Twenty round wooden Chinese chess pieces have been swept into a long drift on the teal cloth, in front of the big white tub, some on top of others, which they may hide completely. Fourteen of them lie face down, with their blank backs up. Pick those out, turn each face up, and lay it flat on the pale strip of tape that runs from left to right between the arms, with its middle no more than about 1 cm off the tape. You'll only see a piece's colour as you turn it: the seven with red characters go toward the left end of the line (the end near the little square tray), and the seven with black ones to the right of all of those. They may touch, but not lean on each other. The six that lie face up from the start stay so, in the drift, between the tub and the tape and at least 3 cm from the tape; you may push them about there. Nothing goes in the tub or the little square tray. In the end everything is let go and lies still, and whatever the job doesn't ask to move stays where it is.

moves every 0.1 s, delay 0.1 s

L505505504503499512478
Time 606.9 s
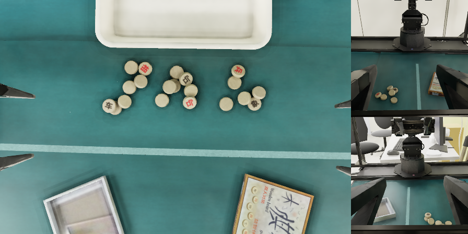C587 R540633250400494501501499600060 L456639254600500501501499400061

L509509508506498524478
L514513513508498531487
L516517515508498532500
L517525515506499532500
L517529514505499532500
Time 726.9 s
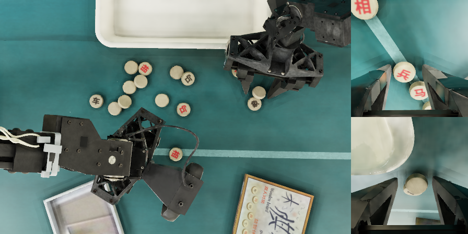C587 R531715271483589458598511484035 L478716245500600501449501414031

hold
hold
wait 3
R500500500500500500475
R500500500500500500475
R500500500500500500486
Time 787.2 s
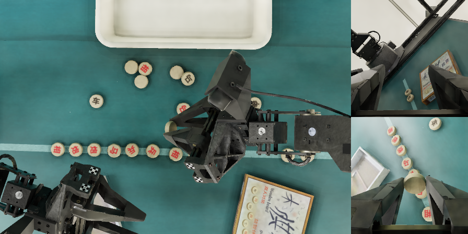C587 R493688252412547502531555577021 L485673225597499475483570431045

R508482478495500534490 L506525557501481501500
R509489482495501531490 L512520546501484501500
R507494487496501524490 L515512526501490501500
R506497489497500518490 L518504515501494500500
R504501494498500509490 L516501505501497499500
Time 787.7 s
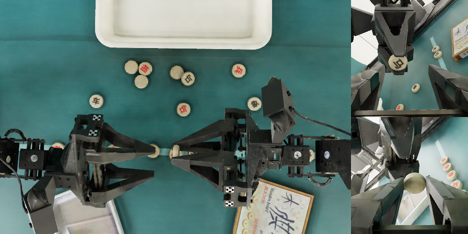C587 R496680244400504501503569573021 L490681242600500496497570429045

R503505497499500503490 L514501503
R502505498 L510500503
R502505499 L509500503
R502507499 L509500503
R502505499 L511500503
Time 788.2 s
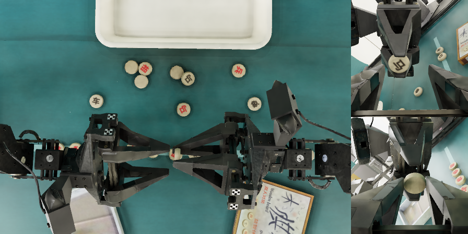C587 R496680244400500501501570572021 L495681242600500497498570429045

R501504499 L512499502
R501503499 L512499502
L508499502
L503500503
L501500503
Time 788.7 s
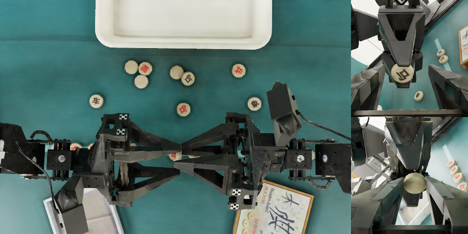C587 R496681244400501501502570572021 L498681242600500497498570429045

L501499503
L501499503
L501500502
L501500502
hold
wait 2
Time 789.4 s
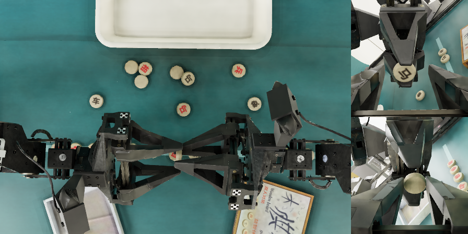C587 R496681244400501501502570572021 L498681243600500498499571429045

hold
L500499501500500500466
L500500501500500500466
L500499500500500500479
L500500499500500500491
L500501499500500500491
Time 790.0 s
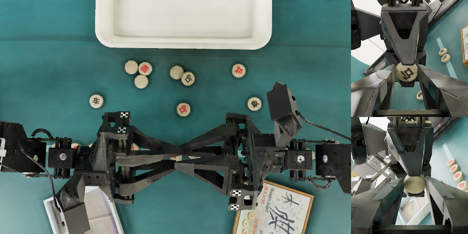C587 R496682243400501501502569572021 L499681243600500498499571429021

L500500499500500500491
R500500501500500500515
R499499500500500501515
R499499501500501501511
hold
hold
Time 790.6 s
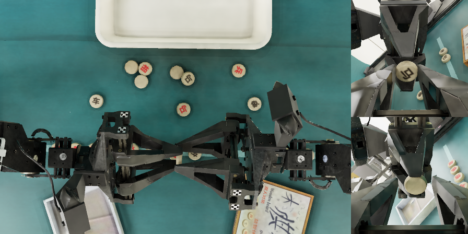C587 R496681244400501502501570572035 L499681243600500498499571429021

hold
hold
R515499499 L498499499
R529499499 L496500499
R546481498500497500510 L499503499498502513490
R554462498500495500510 L502508499496504526490
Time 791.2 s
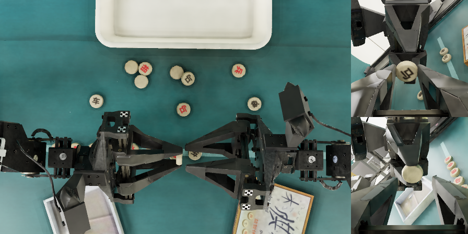C587 R504681243400501501501569572039 L499682243600504498496571429021

R549443500500495500505 L506509501494503534490
R542437502500496499500 L509507504494502535490
R539435502500496499500 L511509504494499536490
R538436502499497499500 L513510505496497536490
R525462503 L513510505497495535490
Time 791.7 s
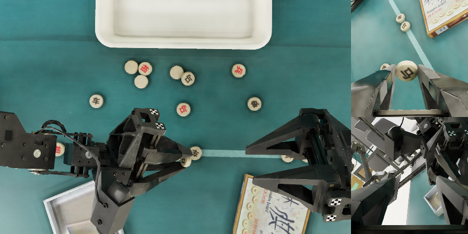C587 R524651242400499492494569572044 L502689242582556493459551425021

R511486503 L514510504497494535490
R500500503 L514515505497492536490
R498501503 L513518505498491537490
R498501502 L512517505499491536490
R498501502 L512517506500491536490
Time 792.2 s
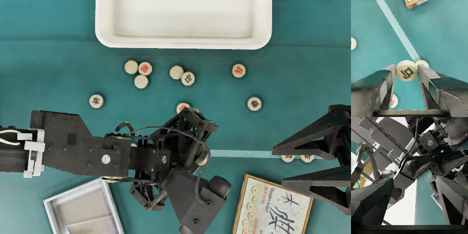C587 R527647242400500492494569572044 L508697243540591497446521418021

R498500502 L512516505501491535490
R498499502 L512515506502491533490
R498499501 L513518506501494519490
L513521506500497506490
L512516506
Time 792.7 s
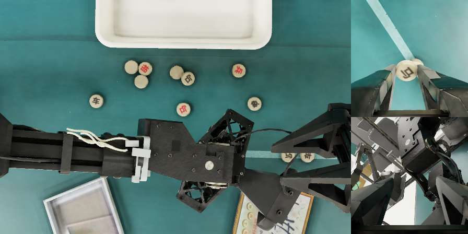C587 R527647243400500493495570572044 L512708244502600501450502414021

L509511505
L506507503
L504505503500499499490
L502505503
L501505503500499501490
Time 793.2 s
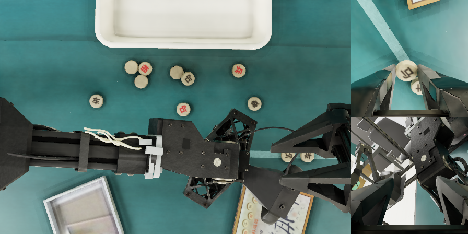C587 R526647243400500493495570572044 L514714244502600500450502413021

L500505503
L500502504
L501500503500499500490
L501501503
L500500503500499501514
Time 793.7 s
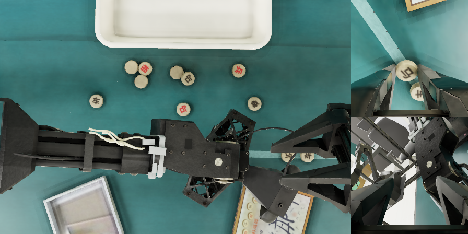C587 R526647243400500492495570572044 L513716244501600501450501413021

L501500503500499500511
L500499503500499501507
hold
hold
hold
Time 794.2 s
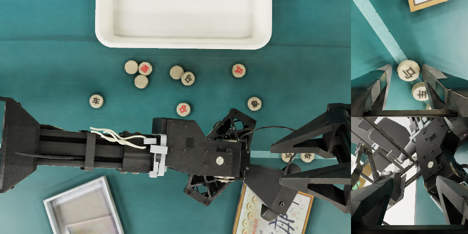C587 R526647243400500492495570572044 L513716245500600501450501413031

hold
hold
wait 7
L501487501
L500476501
L494459516501511499500
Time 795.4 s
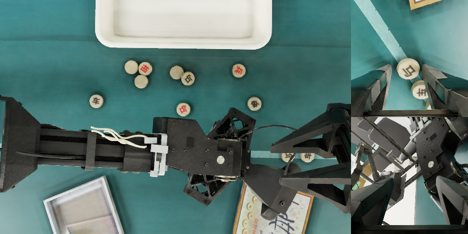C587 R526647243400500492495570572044 L512715245497600501451499413031

L488445529502523498500
L481453547503526497500
L473471559503524498500
L471492559504520499500
L473502554504518499500
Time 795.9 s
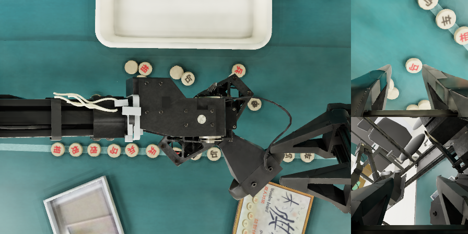C587 R526647243400500492495570572044 L505703265499600505424503435031

L478510540503516499500
L482512530503516498500
L488510519502512498500
L491508513502509499500
L495504506501505499500
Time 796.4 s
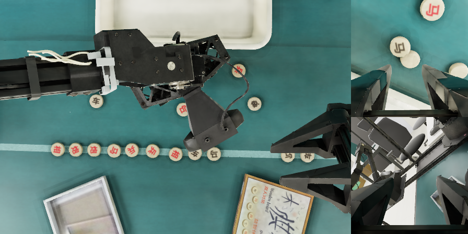C587 R526647243400500492495570572044 L498710279501600509413505452031

L496502502501503499500
L496500500
L496499500
L497498499
L497497499
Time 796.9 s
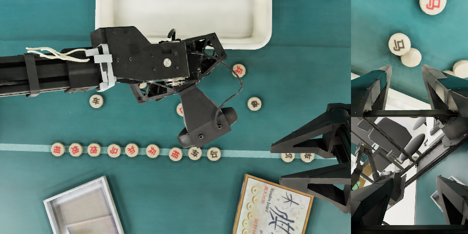C587 R526647243400500492495570572044 L498711280502600510412506453031

L498496499
L498496499
L499497499
L501498498
hold
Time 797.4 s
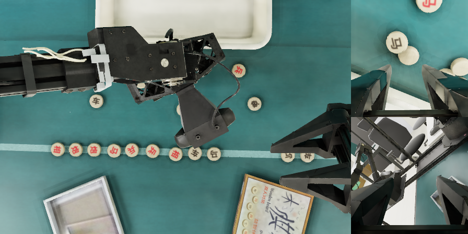C587 R526647243400500492495570572044 L497710280502599510411506454031

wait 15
L500504499499500501500
L500508498
L499507498
L500507498
L499507499
L499507499
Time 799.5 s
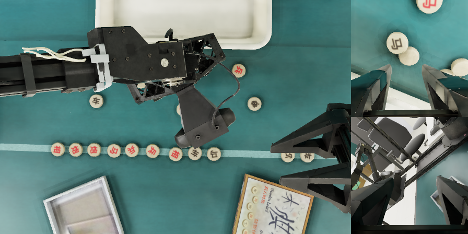C587 R526647243400500492495570572044 L497710280502600509411506454031

L499510499499500502500
L499513500
L499513500
L500512501500500502500
L500512500
L500512501
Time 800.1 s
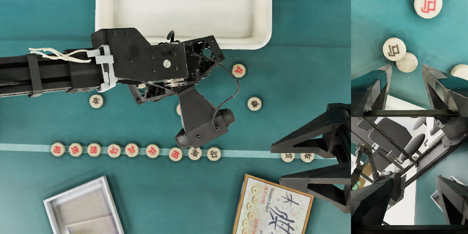C587 R526647243400500492495570572044 L496714279500600509411504454031

L501508501
L501505501
L502503501
L501503501
L502503501
L501503501
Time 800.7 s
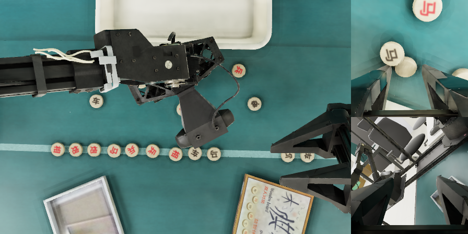C587 R526647243400500492495570572044 L496716279499600509411503454031

L501502501
hold
hold
hold
hold
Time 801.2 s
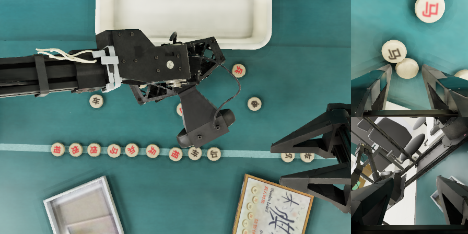C587 R526647243400500492495570572044 L497716280499600509411504454031

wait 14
L500500500500500500480
L500500500500500500480
L500501500500500500488
L500501500500500500490
L500501499500500500490
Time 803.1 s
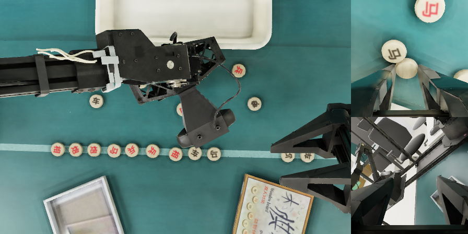C587 R526647243400500492495570572044 L497716280499600509411504454022

L500500499500500500490
L500490499
L500479498
L501469494500497487490
L507458488500495472490
L507455482499495463490
L505460476498496462490
